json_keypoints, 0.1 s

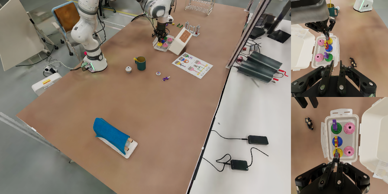R 346 -51 88, -6 -3 -100, 100 0 -6, 13. L 289 121 122, -3 -52 -86, -100 5 0, 25. Camera 861 -1148 858, -32 50 -81, 86 50 -3
{"right": {"points": [353.6, -47.5, 207.4, 329.8, -50.6, 88.7, 362.7, -50.5, 86.7]}, "left": {"points": [292.5, 183.4, 224.3, 266.2, 122.6, 121.7, 311.3, 120.2, 121.5]}}

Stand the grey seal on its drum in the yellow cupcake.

{"right": {"points": [353.6, -45.5, 205.7, 338.0, -49.3, 86.3, 358.0, -49.2, 85.4]}, "left": {"points": [292.5, 183.5, 224.2, 266.5, 122.6, 121.7, 311.1, 120.3, 121.4]}}
